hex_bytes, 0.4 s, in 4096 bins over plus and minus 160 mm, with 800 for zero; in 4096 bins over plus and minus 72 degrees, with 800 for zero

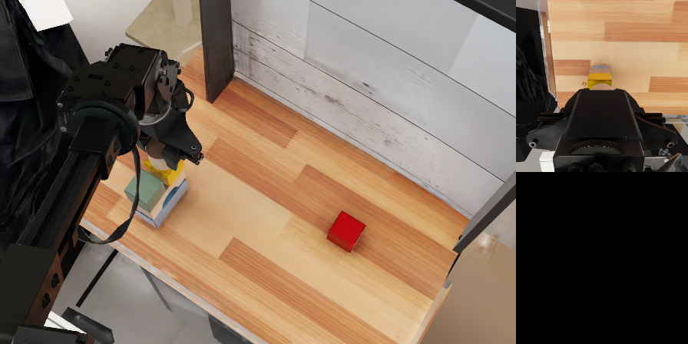R -95 650 281, 1 100 2, 84 0 -55, 28. Camera 773, 0 93 36, 100 0 0

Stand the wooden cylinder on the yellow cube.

8018187F57FC8017FEAE1
